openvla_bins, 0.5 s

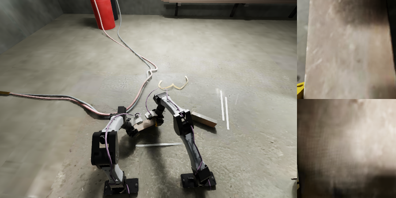R 44 179 963, -34 81 47, -49 -58 65, 70. L -97 224 896, 47 45 76, 49 58 -64, 70. Camera 898, -2 -63 -78

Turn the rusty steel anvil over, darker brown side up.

99 131 123 113 119 160 78 98 110 121 117 120 159 80
